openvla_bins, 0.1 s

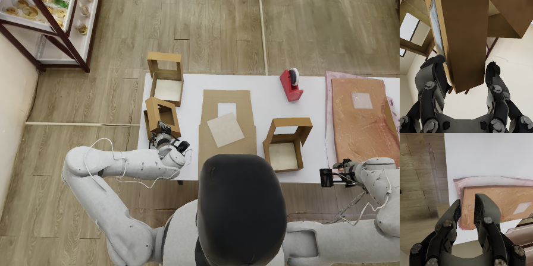R 562 152 1040, -2 9 100, -8 -99 9, 19. L -187 -16 1166, -31 -56 77, -65 72 26, 56. Camera 1252, 0 -33 -94

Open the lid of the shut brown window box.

128 128 128 128 128 128 42 134 127 126 125 118 131 110
